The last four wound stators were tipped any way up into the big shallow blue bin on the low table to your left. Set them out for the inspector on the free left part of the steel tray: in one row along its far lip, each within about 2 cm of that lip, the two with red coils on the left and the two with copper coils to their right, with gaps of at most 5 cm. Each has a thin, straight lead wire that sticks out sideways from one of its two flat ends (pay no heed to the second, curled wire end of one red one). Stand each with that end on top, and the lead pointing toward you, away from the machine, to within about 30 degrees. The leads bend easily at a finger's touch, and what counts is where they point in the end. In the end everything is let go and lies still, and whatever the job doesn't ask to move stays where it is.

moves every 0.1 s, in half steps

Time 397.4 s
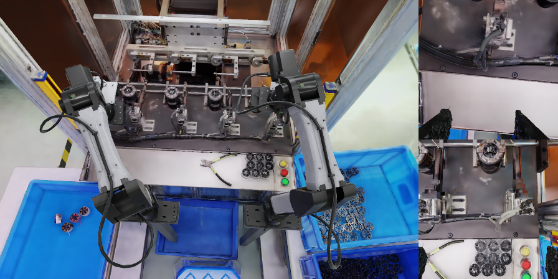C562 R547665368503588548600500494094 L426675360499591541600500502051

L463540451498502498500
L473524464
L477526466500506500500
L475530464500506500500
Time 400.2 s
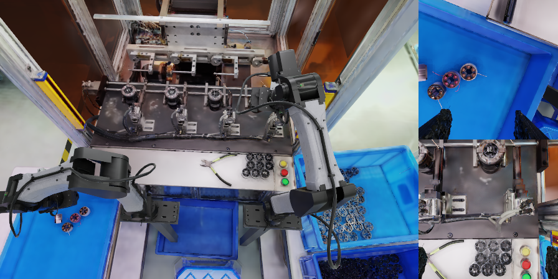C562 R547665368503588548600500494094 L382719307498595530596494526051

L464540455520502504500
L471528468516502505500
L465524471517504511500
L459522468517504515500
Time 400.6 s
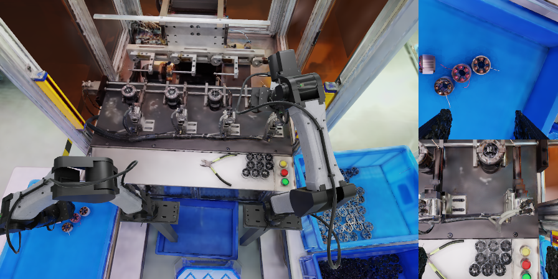C562 R547665368503588548600500494094 L378725300496594533596494528051

L452530456520502516500
L459522464517502513500
L455518466516504517500
L453520464516506521500
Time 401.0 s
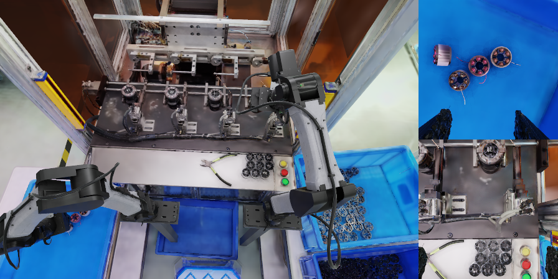C562 R547665368503588548600500494094 L372732291490592538596498529051

L450530452518504522500
L461522463516504519500
L459524468516504521500
L457524470516506523500
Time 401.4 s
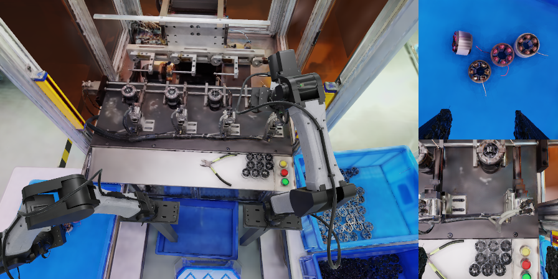C562 R547665368503588548600500494094 L367739283483589542595505530051

L455532466518504522500
L461530467518504518500
L469526485516506517500
L472520497515508513500
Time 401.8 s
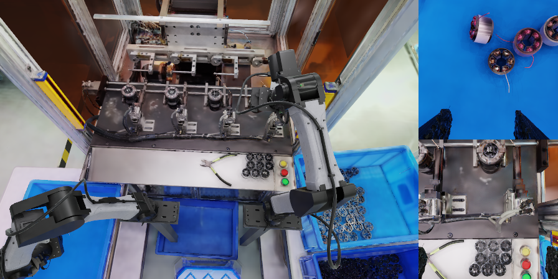C562 R547665368503588548600500494094 L363745277477586545595509530051

L478518504515508511500
L482516506515506507500
L486512505515504507500
L488508505514504505500
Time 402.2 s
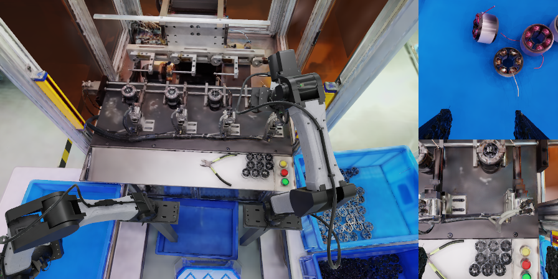C562 R547665368503588548600500494094 L361749277476585548596512527051

L488508505514502505500
L488508505514502505500
L491508507514502503500
L495504507512502503500
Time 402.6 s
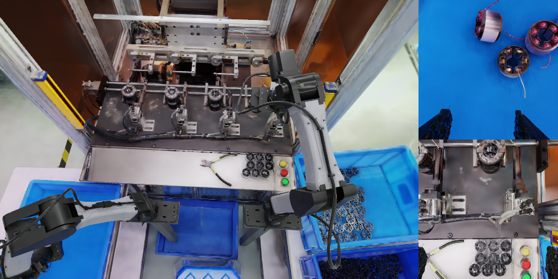C562 R547665368503588548600500494094 L359752277476583549596513526051

L497498506512502503500
L497494508512500501500
L499494508512500501500
L499496508512500499500
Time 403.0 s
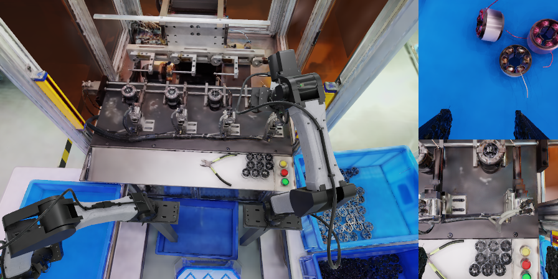C562 R547665368503588548600500494094 L359752277475583549596514526051

L499496508512500499500
L503496508510500499500
L509496509508500497500
L511498509508500495500
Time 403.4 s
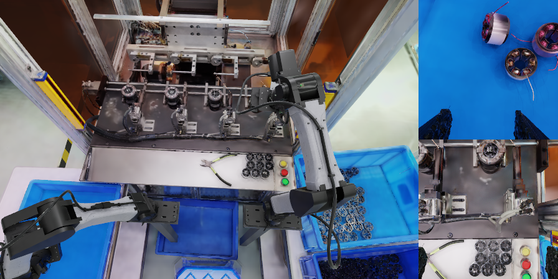C562 R547665368503588548600500494094 L358752277473581552595515526051

L511498509506500495500
L509500505
L504500502
hold
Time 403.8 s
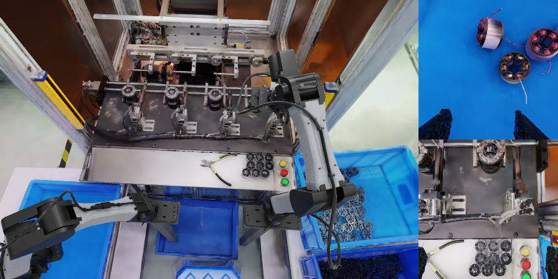C562 R547665368503588548600500494094 L359751278475580554596512526051

hold
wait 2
L505512516502504496500
L511522531503506492500
L516530543505510490500
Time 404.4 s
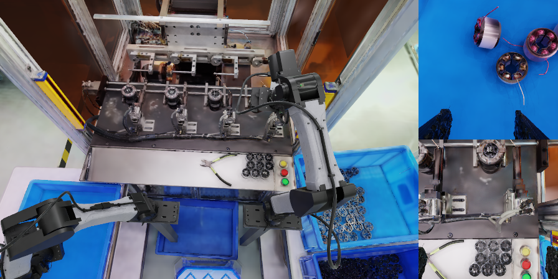C562 R547665368503588548600500494094 L359752278476580555596511526051

L518534549505512488500
L517536553505512488500
L517536551505512488500
L515528537503510490500
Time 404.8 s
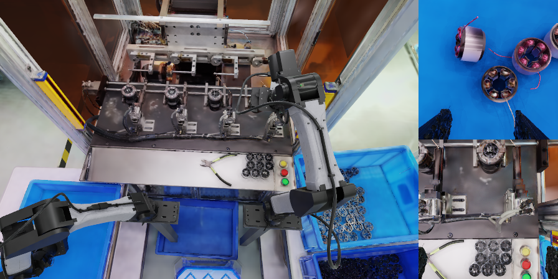C562 R547665368503588548600500494094 L361757284483579558598505522051

L511526531503508492500
L508524527501508492500
L504520526501508494500
L502518526502508496500
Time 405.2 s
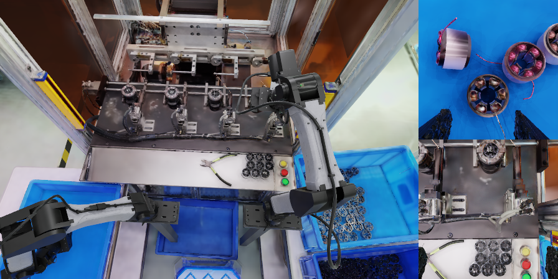C562 R547665368503588548600500494094 L362761287487579560598501519051

L498514522500508496500
L498514520500508496500
L498510518500506498500
L500510518500506496500
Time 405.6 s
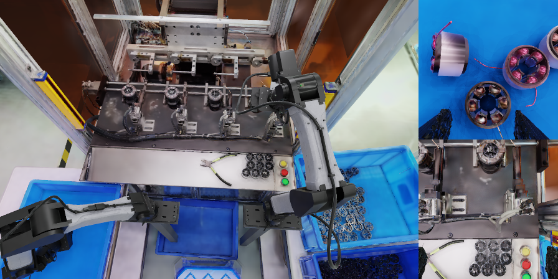C562 R547665368503588548600500494094 L362763289489579561598500517051

L502512520500506496500
L502514520500506496500
L504510518500506496500
L501506512
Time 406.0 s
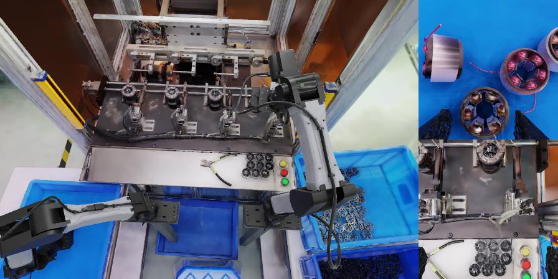C562 R547665368503588548600500494094 L362764290491578561599498516051

L499502510
L501502510
L501502510
L503502508
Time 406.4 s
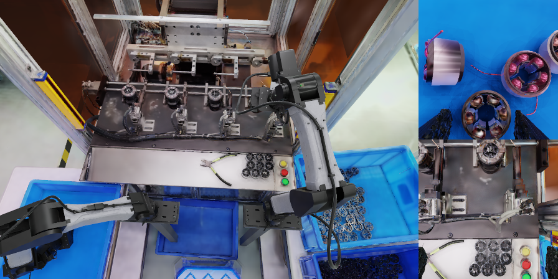C562 R547665368503588548600500494094 L362764291492578561599499515051

L503502506
L504502502
L504502500
L504502500
L504502500
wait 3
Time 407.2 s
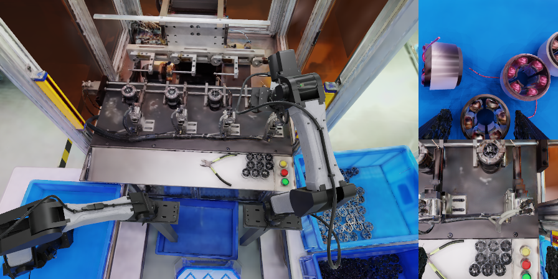C562 R547665368503588548600500494094 L362764291492579561599498514051

L502502500500500500474
L502502500500500500474
L502502500500500500487
L500502500500500500490
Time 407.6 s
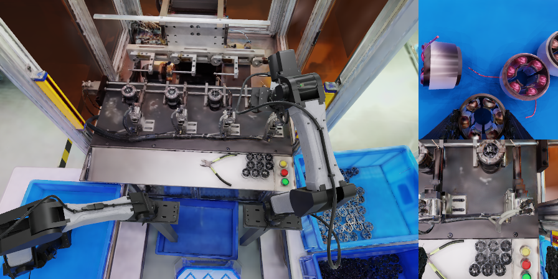C562 R547665368503588548600500494094 L362764291493579561599498514035

L500502500500500500490
L500502500500500500490
L500474500497500506490
L500446500495500510490
L511406507487500513490
L511366511480502518490
L524348526473506514490
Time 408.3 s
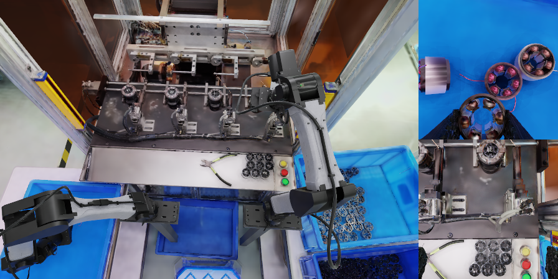C562 R547665368503588548600500494094 L365754293491582556599503512035

L542354538472506506490
L573382556473508494490
L594404562473508488490
L593424556475506488490
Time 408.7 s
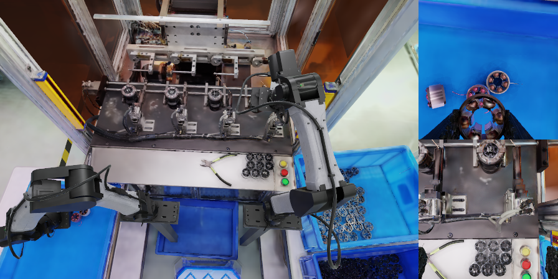C562 R547665368503588548600500494094 L373737301494588546600505504035

L585436547475506492490
L574446540477504494490
L552464523484500497490
L552464523486500499490
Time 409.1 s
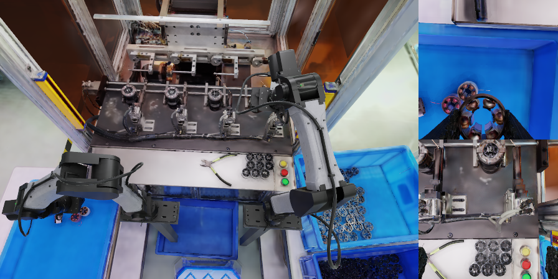C562 R547665368503588548600500494094 L384729310501593537600501496035

L557464527486502501490
L568458540486506503490
L549464530490502505490
L551468528492502505490
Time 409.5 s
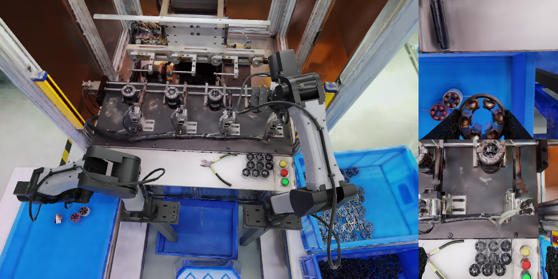C562 R547665368503588548600500494094 L394725316503595531599500490035

L555472529492502505490
L568468542492506505490
L549472530497502506490
L547474528501500506490
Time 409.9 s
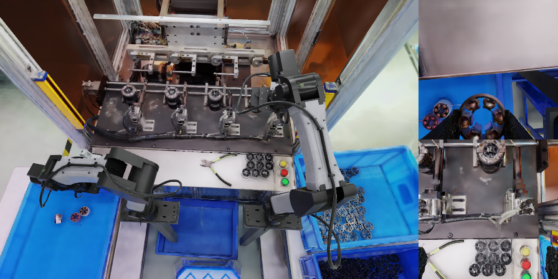C562 R547665368503588548600500494094 L403721322505596528599500483035

L551478534503500506490
L564472546503506508490
L545474534505502508490
L545476532509500505490
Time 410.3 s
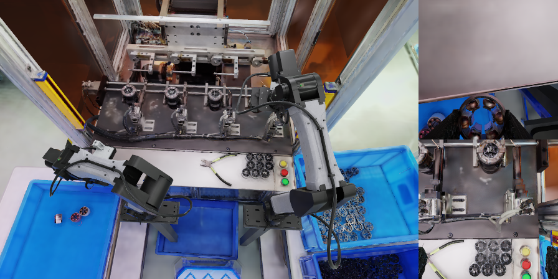C562 R547665368503588548600500494094 L411718329506596528597501476035

L548480538510500503490
L563476553516504505490
L544476542516500505490
L544476542520498500490
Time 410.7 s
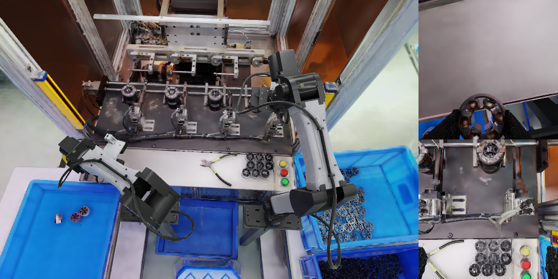C562 R547665368503588548600500494094 L420716334507595530596502471035

L551478550524500498490
L566476562528506495490
L547476552526502498490
L543476552530500497490
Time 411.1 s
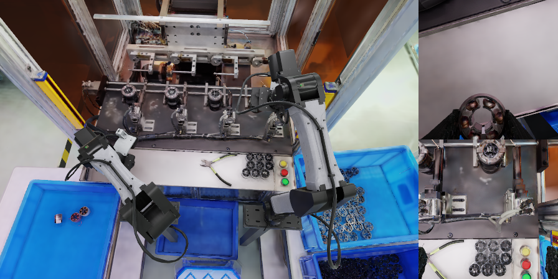C562 R547665368503588548600500494094 L430715339512594533594500465035

L549480558534500497490
L566478568540506496490
L542476563538502499490
L540480563540500496490
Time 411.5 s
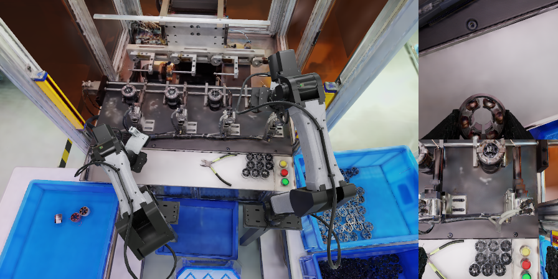C562 R547665368503588548600500494094 L440715343518591537591499458035

L548486564544500494490
L566490568548506494490
L570492568553504491490
L567494570557500489490
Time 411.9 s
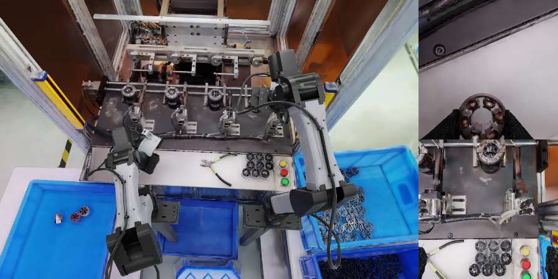C562 R547665368503588548600500494094 L452721345525586544588499452035

L559494571557496489490
L548498570553492489490
L539496571549488490490
L530492570543486488490
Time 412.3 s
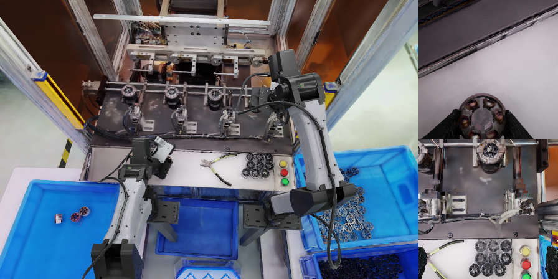C562 R547665368503588548600500494094 L462730346531581550586500448035

L522480568543486488490
L510472569535486491490
L504472564526488494490
L501474560520490496490
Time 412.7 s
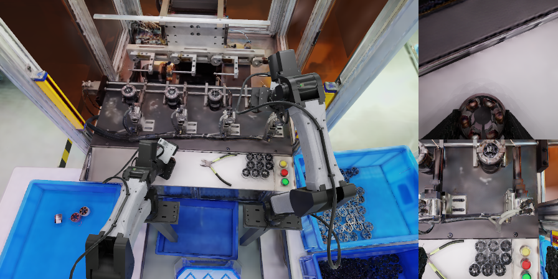C562 R547665368503588548600500494094 L464734348531580551587498451035

L501474554520492498490
L500470548520494498490
L500476540516494499490
L499482536512494499490
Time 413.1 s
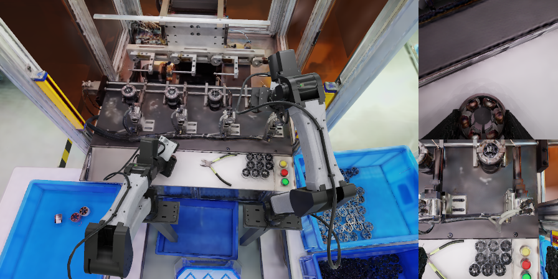C562 R547665368503588548600500494094 L465734351531580551587497451035

L497488532508494501490
L497492528506496501490
L496492524506494501490
L496492518508494501490
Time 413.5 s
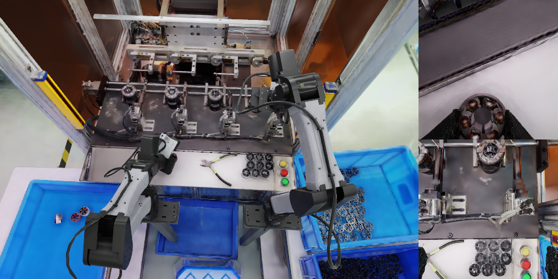C562 R547665368503588548600500494094 L466734352531581550587496451035

L495492516508494501490
L493492515508494501490
L493492515508494501490
L493492515508494501490
L493492515508494501490
L495492514508496501490
